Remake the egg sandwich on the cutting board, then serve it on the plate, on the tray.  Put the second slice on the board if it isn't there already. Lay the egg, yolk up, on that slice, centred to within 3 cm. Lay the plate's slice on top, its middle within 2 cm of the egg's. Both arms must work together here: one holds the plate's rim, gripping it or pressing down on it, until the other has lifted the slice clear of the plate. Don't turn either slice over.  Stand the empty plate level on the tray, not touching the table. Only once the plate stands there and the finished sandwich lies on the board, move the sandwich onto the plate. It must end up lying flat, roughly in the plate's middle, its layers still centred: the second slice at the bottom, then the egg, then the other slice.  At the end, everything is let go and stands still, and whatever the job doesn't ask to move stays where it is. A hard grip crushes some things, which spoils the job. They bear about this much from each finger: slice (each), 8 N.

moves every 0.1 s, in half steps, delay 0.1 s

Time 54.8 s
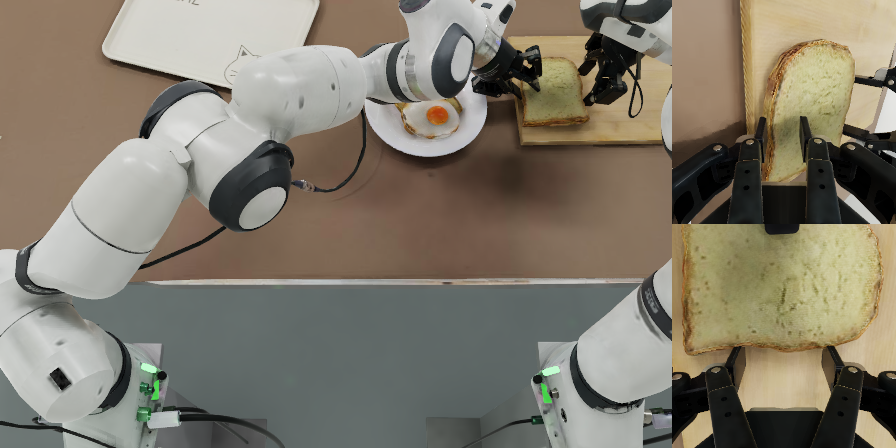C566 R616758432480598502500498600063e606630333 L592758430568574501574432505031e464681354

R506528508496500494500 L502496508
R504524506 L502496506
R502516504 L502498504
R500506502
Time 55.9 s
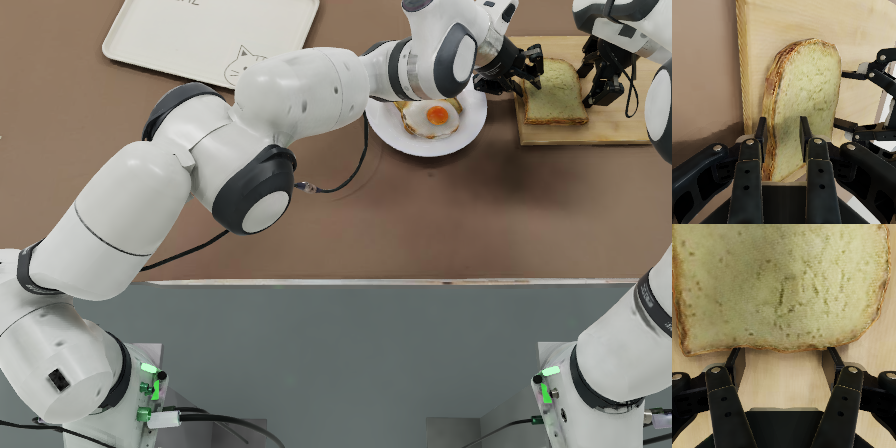C566 R617762433483599500500500600063e605631337 L592757431567574503574433504031e464680353

R536420496 L446440466
R534388490 L438412462
R504388480500502498500 L416408462498500502500
R476400472502506496500 L396422462
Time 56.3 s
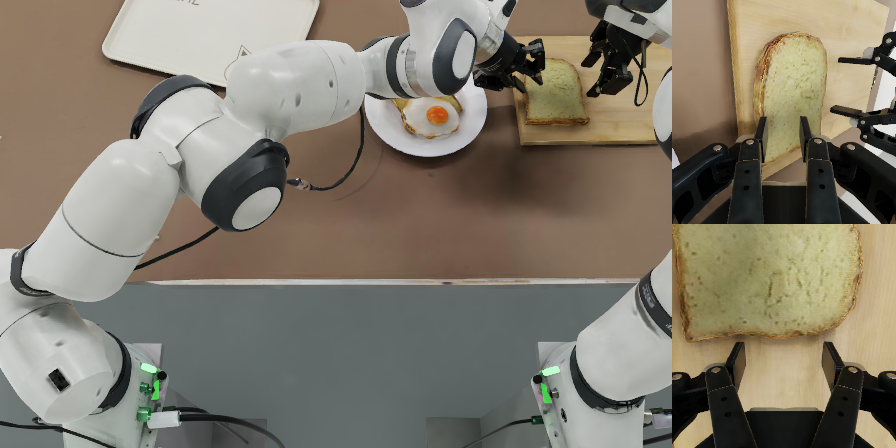C566 R618753436481598501501500600063e607630334 L590747429567574504574432503031e461672351

R462426466502508496500 L386446462496496504500
R444456460500510494525 L374476464496496504500
R434482454500510492525 L368496464498494504500
R430494452500510490523 L362510464500494504500
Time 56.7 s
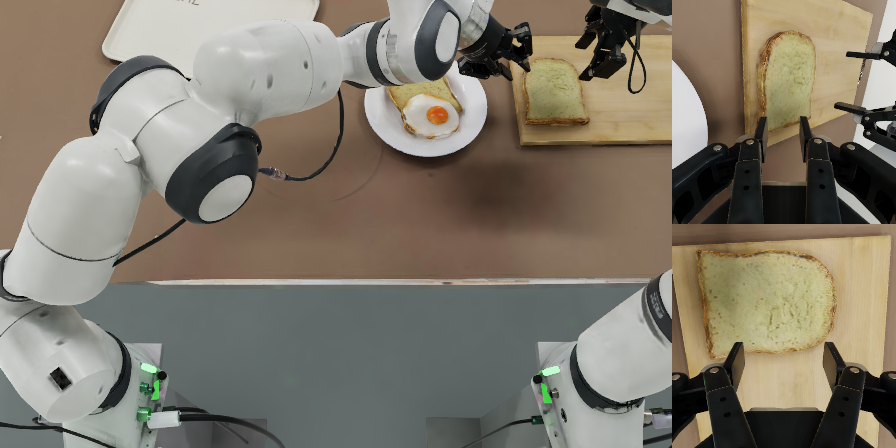C566 R608744435481598502506499600078e608627327 L579739428567574505574433507031e454659347

R452498460502508490509 L384514464
R454496462504508492500 L382512462502498504500
R452494464506510492500 L380508462502498502500
R444492464506512492500 L370506464502496502500
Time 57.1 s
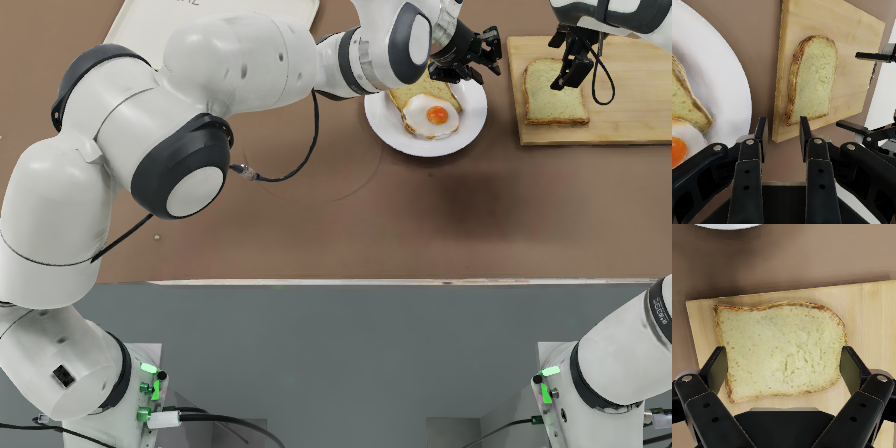C566 R595745432483598503511499599087e608627324 L566740426566575507574434510031e448651345

R456490466506510492500 L386506466
R452490464506510492500 L382506464502498502500
R452490466506510492500 L378506462504498500500
R442490466508512492500 L370508462504498498500
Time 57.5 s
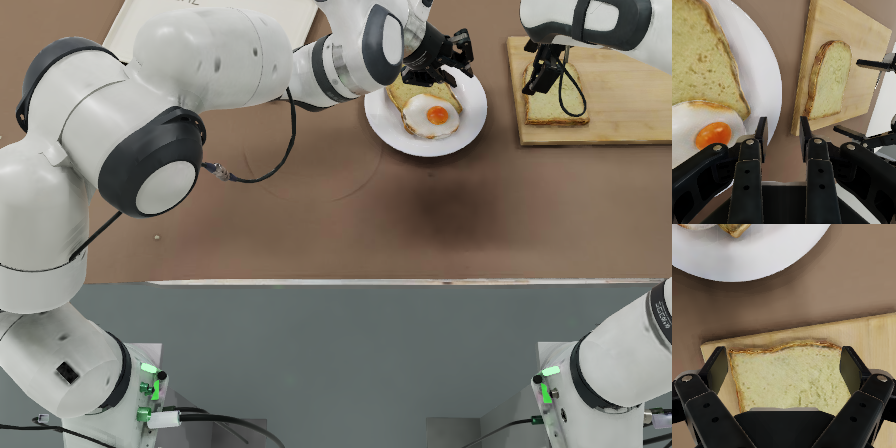C566 R583745430484599504517498599087e606626322 L555741425566575509574434513031e441645342

R458490470506508492500 L386510462
R456492470506508492500 L382510462504500498500
R454492470508510492500 L380508462506498494500
R446492472508512492500 L370512460506500492500
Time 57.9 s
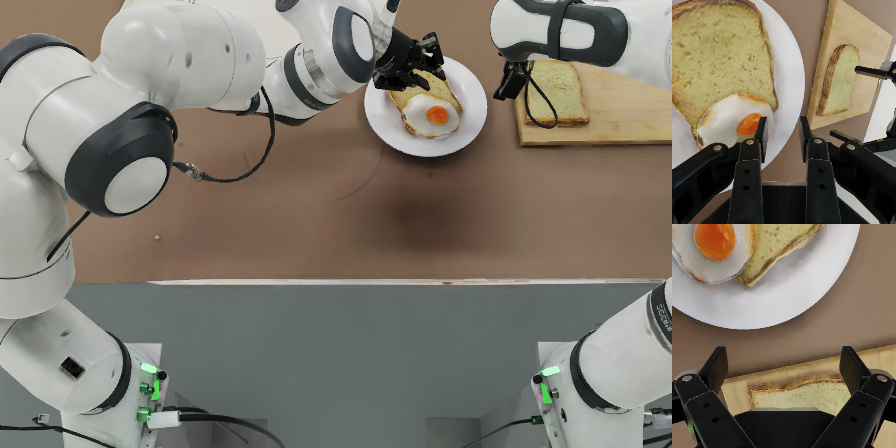C566 R571745428486599506522497598087e605626321 L543741424568572510571431514031e435640340

R460492474508508492500 L386512462506500496500
R458492474508508492500 L382512460506502496500
R456492478508510492500 L382510456506502490500
R446492478508512490500 L376510454506504486500
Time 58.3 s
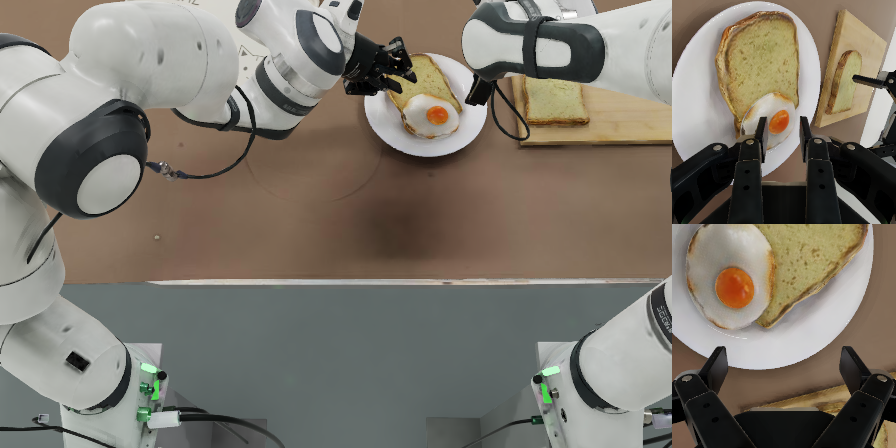C566 R560745425487599508527496596087e603626320 L530742424572568512567427514031e429636337

R460494482508508492500 L390510456506504490500
R456496486508508490500 L392514456506502490500
R454496490508510490500 L394518456508502486500
R444498492508512490500 L390524454508502484500
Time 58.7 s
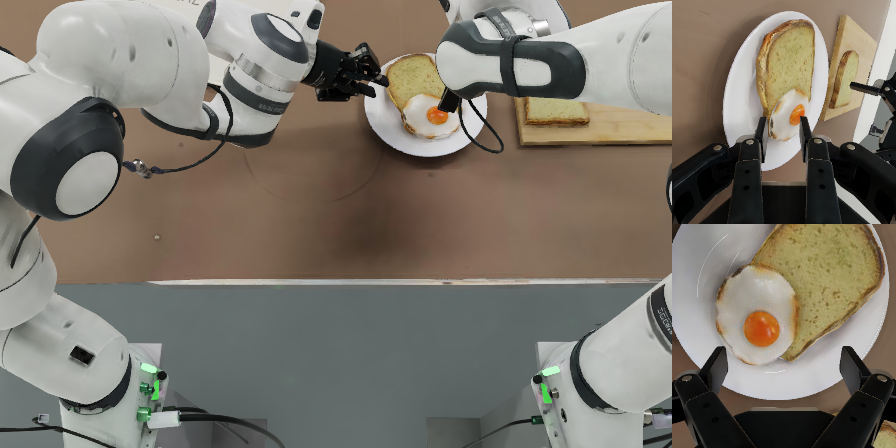C566 R548745421489599510532494595087e601626320 L519744422577562513561422513031e425634335

R456500500508510492500 L402522458508502488500
R454508508508508490500 L422536464508502486500
R456514516508508490500 L444544466508500484500
R456518518508508490500 L458552468508500484500
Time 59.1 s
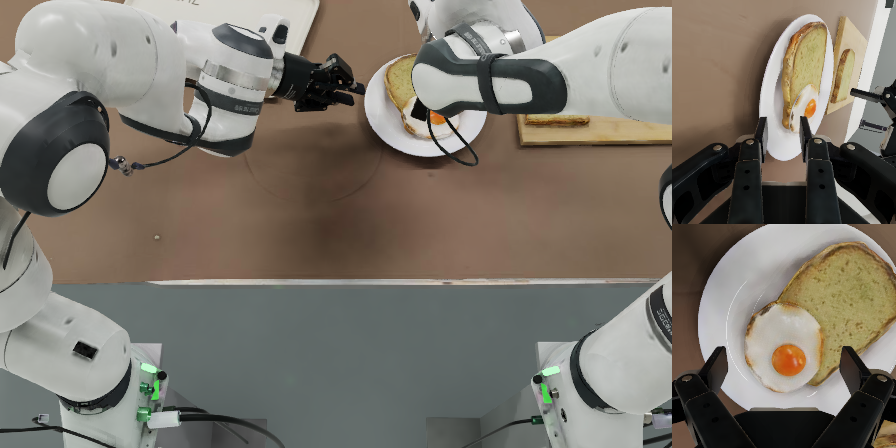C566 R538745418491599511536493593087e598627321 L510748421582555514554417511031e422633335

R464516520508506490500 L464554472506500488500
R478522524508504492500 L468544478506500494500
R492524528508502492500 L470530482
R502524530508502492500 L472516484
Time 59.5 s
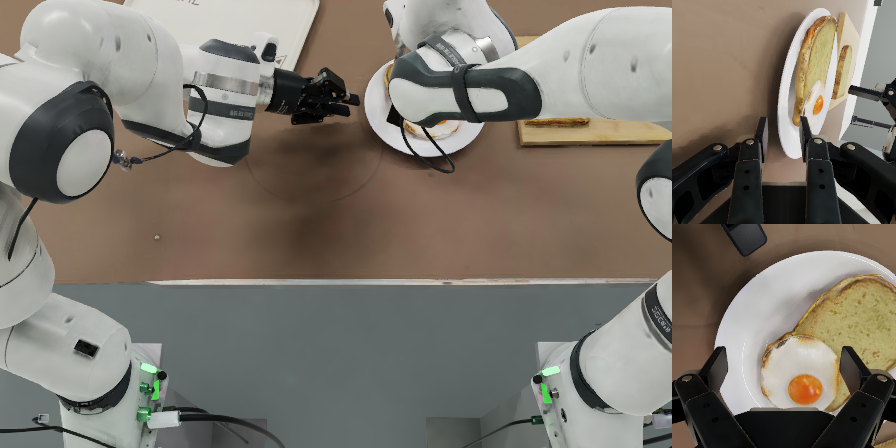C566 R530749418492599511539493592087e594628324 L509753419585551513550414511031e422635338

R506520530508500492500 L474508484
R506516528508500492500 L474506484
R506512526508500494500 L476506482
R506512524506500494500 L480504482
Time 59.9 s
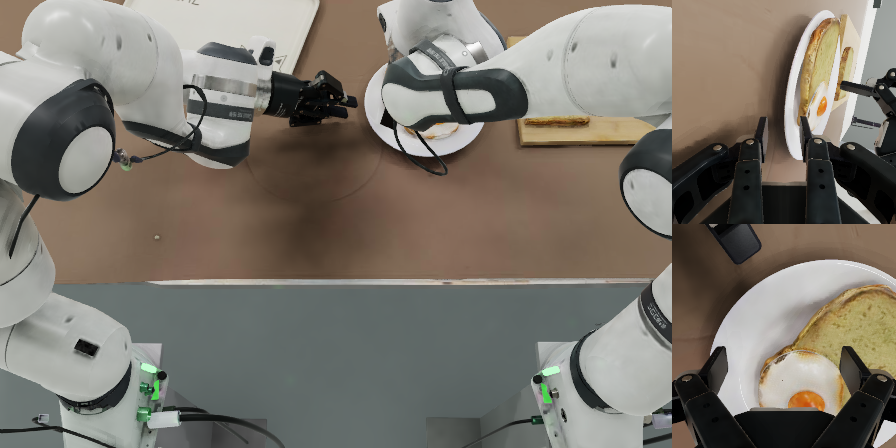C566 R528753419492599512539492592087e591629327 L507755419585550515549414510031e421635338

R506512524506500494500 L488496486
R506508522506500494500 L496490490
R508504522508500494500 L500490494
R510500520508500494500 L504494496
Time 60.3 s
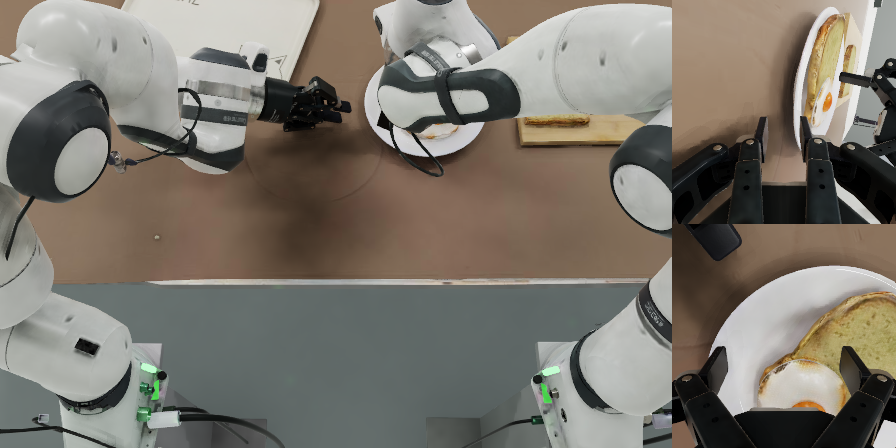C566 R527755420493599512539492592087e590630328 L506755417585550515550414509031e421634337

R512498520508500494500
R514496518506500494500 L502504502
R516494520506500494500 L500506504
R516496518506498494500 L500506504
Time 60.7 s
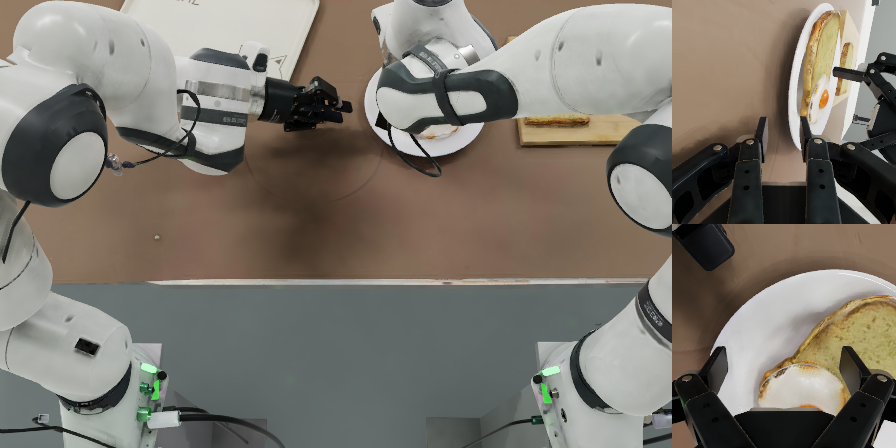C566 R527754420493599513540491591087e590630329 L506754417585550515549413508031e420634336

R514498514504498496500 L500506504
R508500506 L502506502
L502506502
L502506502
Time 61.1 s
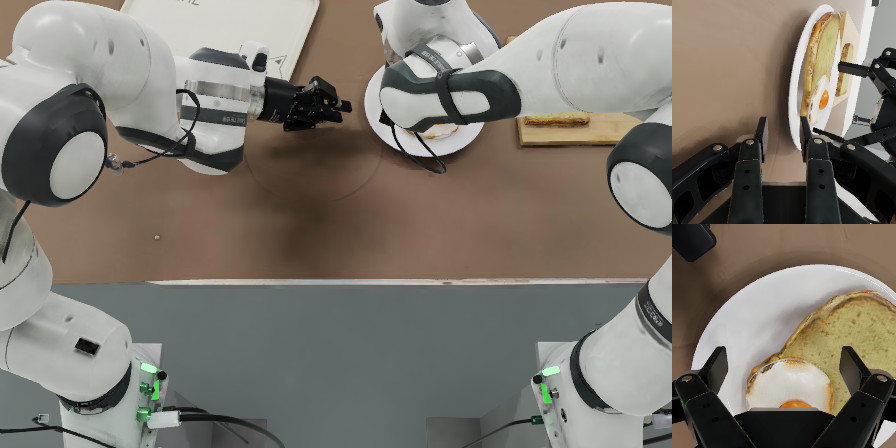C566 R529754422495599514539489591087e590630329 L506754417585550515549413508031e420634336

L500506504
L500506504
L500504504
L502504504
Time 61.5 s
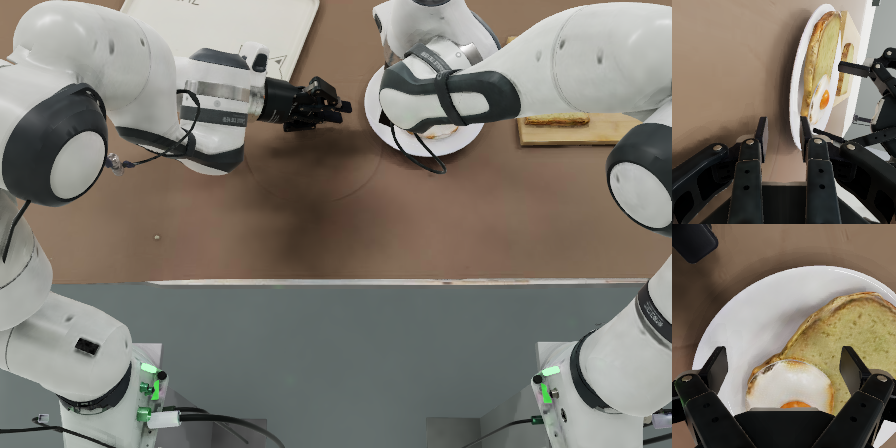C566 R529754422495599514539489592087e590630329 L506754417585550515549414509031e420634337

L502502504
L502500504
L502498504
L502498504
L502498504
hold
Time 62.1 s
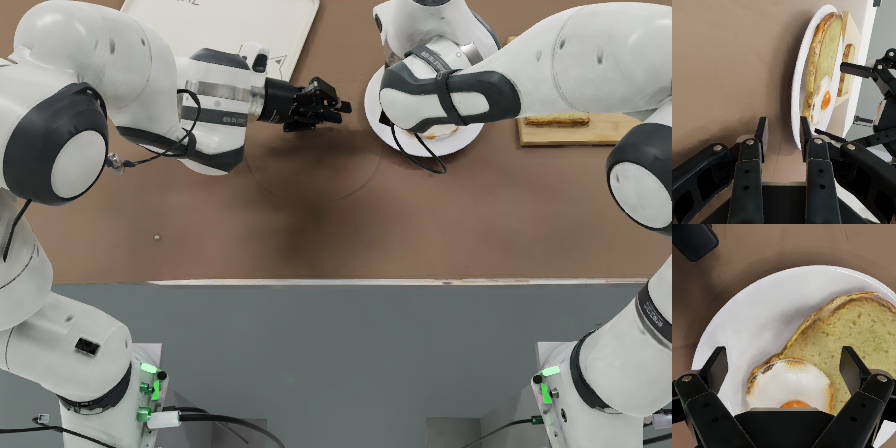C566 R529754422495599514539489592087e590630329 L506754417585550515550414509031e421634337

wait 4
R520506502
R538512504
R538522504
R530532500
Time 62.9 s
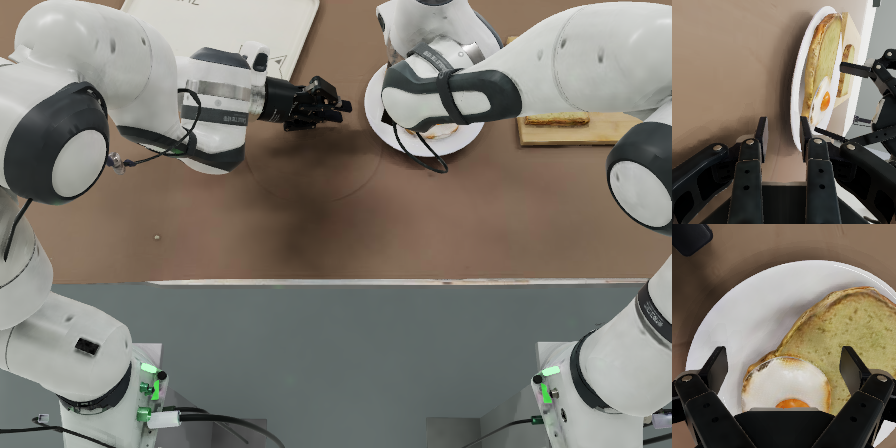C566 R531755423495599515540489591087e590630329 L506754417585550515550414509031e421634337

R518532496
R510532494
R512524492
R516518490
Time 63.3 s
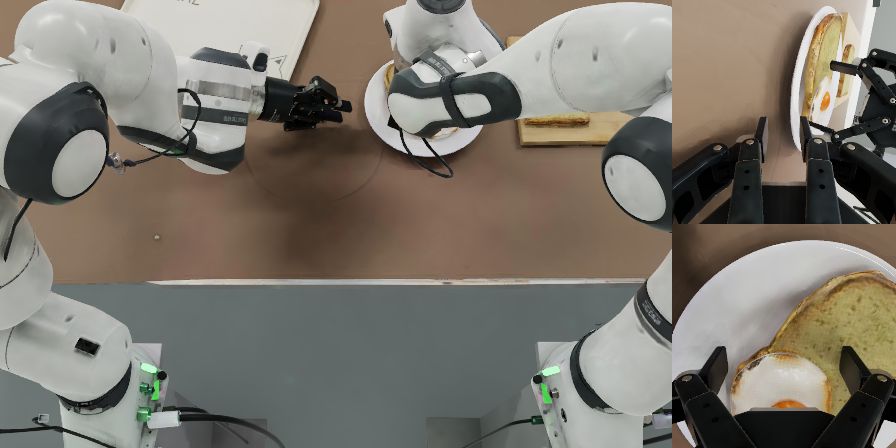C566 R533760423495599515540488591087e589631330 L506754417585550515550414509031e421634337

R522510488
R528506488
R534504484
R538504482
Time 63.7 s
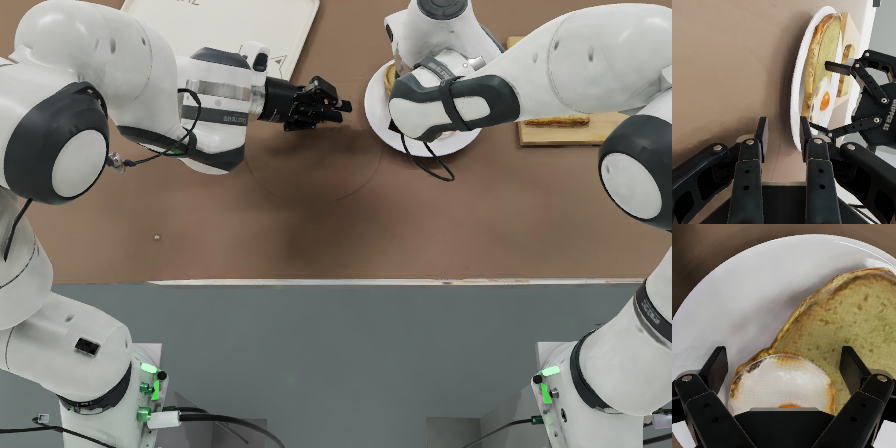C566 R534761423495599515540488591087e589631331 L506754417585550515550414509031e421634337

R544504478
R550504476
R548504474
R544504474
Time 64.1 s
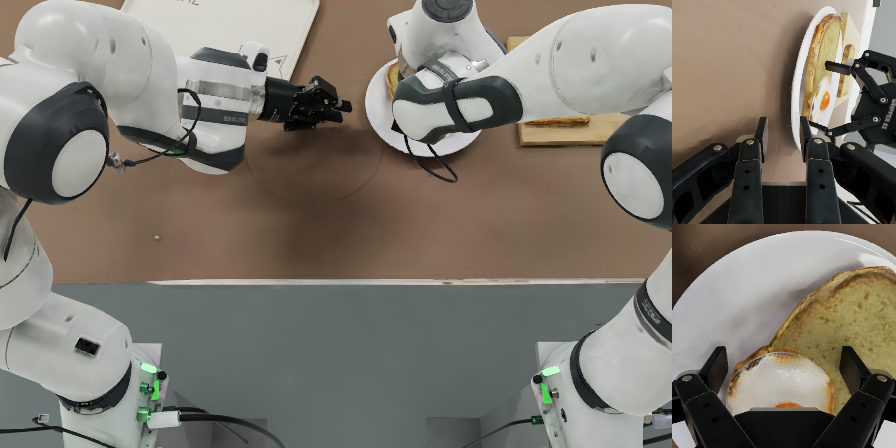C566 R535761423494599516539487591087e590631331 L506754417585550515550414509031e421634337

R538504474
R534502476
R530502476
R526502478
